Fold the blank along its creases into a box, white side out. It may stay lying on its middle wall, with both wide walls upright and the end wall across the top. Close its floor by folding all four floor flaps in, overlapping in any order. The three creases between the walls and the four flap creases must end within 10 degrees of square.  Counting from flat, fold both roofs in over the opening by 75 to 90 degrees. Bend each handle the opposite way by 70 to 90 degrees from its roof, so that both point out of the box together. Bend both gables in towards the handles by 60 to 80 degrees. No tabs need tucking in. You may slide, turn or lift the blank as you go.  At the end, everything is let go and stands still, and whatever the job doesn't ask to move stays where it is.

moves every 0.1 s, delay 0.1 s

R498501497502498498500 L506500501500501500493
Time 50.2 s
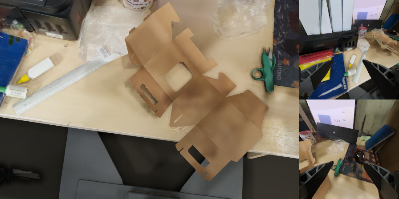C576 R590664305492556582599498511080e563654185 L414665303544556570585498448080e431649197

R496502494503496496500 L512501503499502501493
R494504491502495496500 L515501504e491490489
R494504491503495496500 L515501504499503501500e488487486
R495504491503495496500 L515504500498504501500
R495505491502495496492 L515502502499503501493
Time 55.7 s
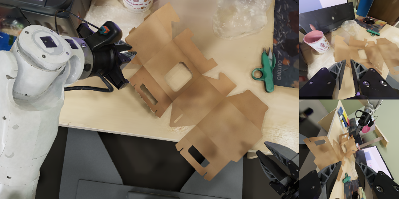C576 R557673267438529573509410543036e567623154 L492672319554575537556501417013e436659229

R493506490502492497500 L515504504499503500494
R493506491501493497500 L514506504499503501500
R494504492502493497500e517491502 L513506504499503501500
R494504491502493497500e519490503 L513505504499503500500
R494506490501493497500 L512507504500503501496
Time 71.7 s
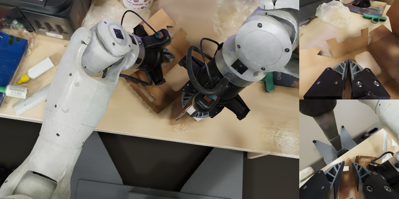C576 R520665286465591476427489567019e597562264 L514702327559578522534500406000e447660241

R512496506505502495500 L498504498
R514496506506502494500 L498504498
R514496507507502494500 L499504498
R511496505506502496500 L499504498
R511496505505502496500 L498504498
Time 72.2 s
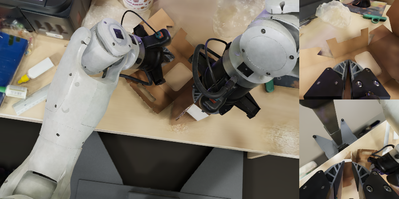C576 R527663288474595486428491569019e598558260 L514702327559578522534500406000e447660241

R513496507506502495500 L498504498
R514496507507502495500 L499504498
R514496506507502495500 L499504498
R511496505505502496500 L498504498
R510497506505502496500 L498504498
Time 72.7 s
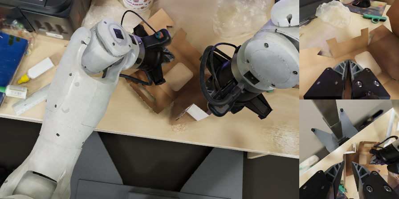C576 R533662291483598495430491570019e599555256 L514702327559578522534500406000e447660241

R513498506506502495500 L499504498
R514498506507502495500 L499504498
R514497507507502495500 L498504498
R510497505505501496500 L498504498
R504504504503501498500 L499504498
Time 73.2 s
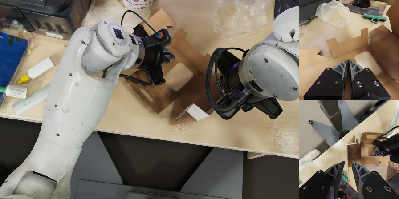C576 R540662293492600505431491571019e599553255 L514702327559578522534500406000e447660241

R502511503e501508506 L499504498
R501515501e500510508 L498504498
R501515501501501500500 L498504498
R502515502 L499504498
R501510500 L499504498
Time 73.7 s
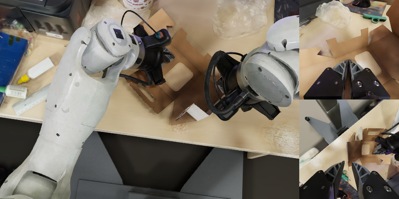C576 R541667294493599508431490572019e599555257 L514702327559578522534500406000e447660241

R500504500500500499481 L498504498
R500500501501500499481 L498504498
R500500501500500500493 L499504498
R500500501 L499504498
L498504498
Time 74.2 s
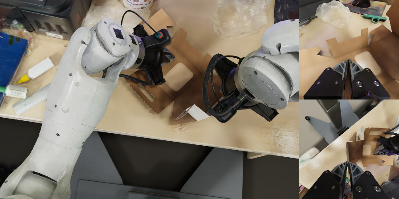C576 R541669294494600507431490572002e598556258 L514702327559578522534500406000e447660241

L498504498
L496498497
L493493496
L492489497
L494484499
L495482500
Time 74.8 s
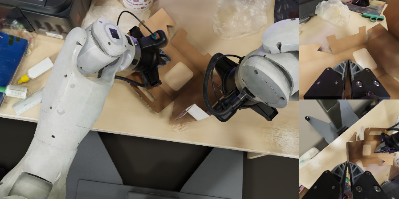C576 R541669294494600507431490572002e598556258 L511700325558579520534499406000e445660240

L495482500
L494483500
L495485501
L494486500503501500514
L493486497504503500507
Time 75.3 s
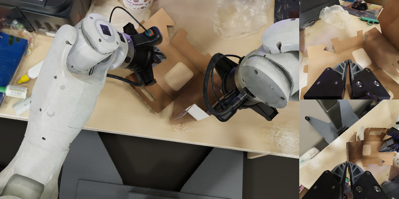C576 R541669294494600507431490572002e598556258 L508694324558579521534500406004e441659240

L492486496504503499500
L492485496504503499500
L492485496504503500500e482496498
L493485496504503500500e480495499
L493487495504504500500
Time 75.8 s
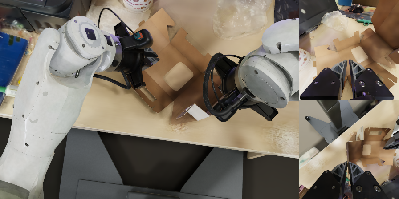C576 R541669294494600507431490572002e599556258 L503689321559577522529504405005e434658238

R502501500502497501499 L493488494505505499505
R504503501503495503499 L491489494506505499505
R505503500503495504499 L491490493506506499500e480493493
R504502501503495504499 L491490493506506499500e477491494
R504502501503494504499 L490491493506506500500
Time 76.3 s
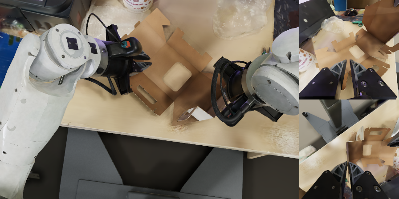C576 R542670294489599511426485565002e602557255 L498685318563574522520512403009e426656234

R503501501502497502499 L495493495504503500500
R502501502501497502499 L495493495504503500500
R502502503502494503499 L493491494505505500500e483492494
R504502504503494504499 L491490493506506499500e480489493
R504502505503495504499 L490490493506506500500
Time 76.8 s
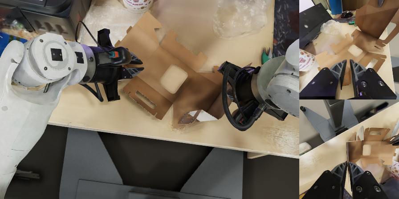C576 R544672295483598513420479557002e605559252 L494682314565572522512519403009e419653231

R504502505503495503499 L490491492505506500500
R502501504502497502499 L496493496504504499500
R501501504501497502499 L495493496504503499509
R501502506502494503499 L494491493505505499509e487491492
R502503507502494503499 L491490492506506500505e484488491
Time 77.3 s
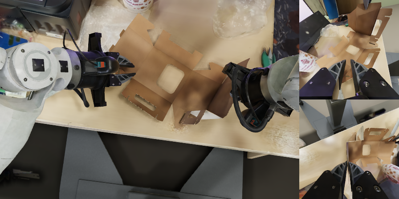C576 R545673297477596515417473548002e608561249 L490680311568570522504526404017e414649226

R502504507501494503499 L491491492506506500500
R502504507501494503499 L491491492506505500500
R502503504501497502499e505507497 L495493496504503500500
R500503507501496502499e503507500 L496493495504504499500
R498503510501493503499 L494492493506507499500
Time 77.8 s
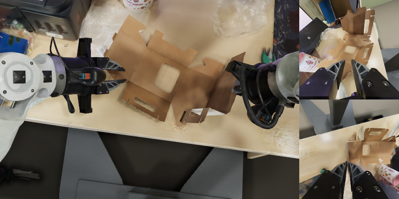C576 R545674300471595514414468539002e609563249 L485677307570568521496534406017e408645222

R498504513501492503499 L491492491506507500500
R498504513501492503499 L491492491506506499500
R499503508501495502499 L495493494505504499500
R498503508500495501499 L497496495505504500508e492492495
R496503511500493502499 L498496494506506500508e492491495
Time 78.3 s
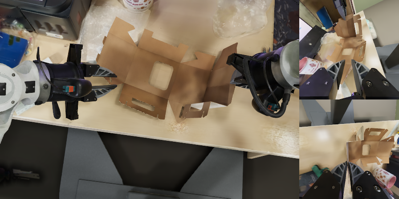C576 R544676305465593511411463528002e608565252 L481676304573565521488542410021e406642217

R496504514501492502499 L497497493505507500500
R496505511501493502499 L498496495505506499500
R497504510501494502499 L498497496505505499500
R498503506500496501499 L499497497503503499500
R499501502 L500499496505505499500
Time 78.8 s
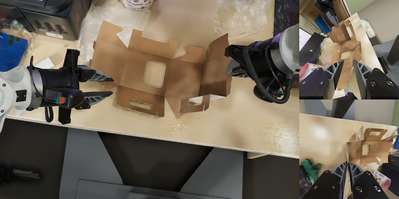C576 R543677311460591509410460517002e606567256 L479675301575563518480549415025e403639214

L500501495508507499500
L499502494507507500500
L500501495505506500500
L501501497505505500505
L502501497505505499505
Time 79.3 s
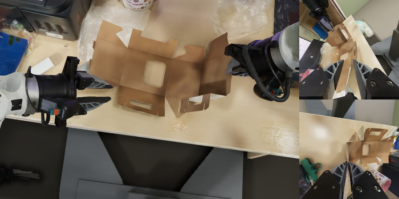C576 R543677311461592508410460517002e606567257 L479677298578561516471558424027e403638212

L502501497505505499500
L502501497504505499500
L503501497504504499500
L503500498504504500500
L503499498503503500500
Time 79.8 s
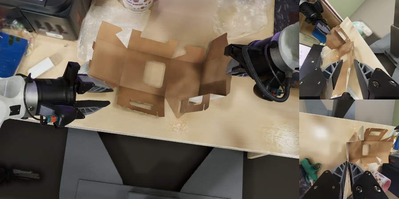C576 R543677311461592508410460517002e606567257 L479679296579559514465563431029e403637211

L503499499503503499500
L503500498503503499500
L503501498503503499500
L503500498503504499500
L503500498503504499500
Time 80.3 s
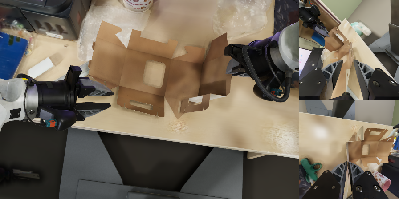C576 R543677311461591508410460517002e606567257 L479680295581558512462566435029e403638210

L503500499504504500500
L503500499504503500500
L503499499504503499500
L503499498503503499500
L502499499
